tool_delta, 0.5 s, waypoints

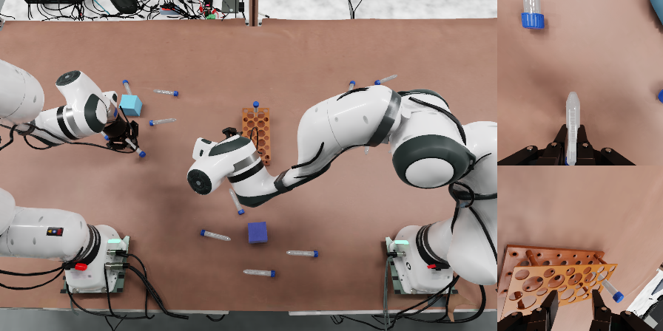R -31 925 434, 25 71 66, -42 -53 74, 42. L -436 1006 450, 16 98 -13, 66 -1 75, 13. Camera 1045, -1 94 35, 100 1 0

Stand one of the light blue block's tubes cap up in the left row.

R499456463507511531499 L504497512495500471487
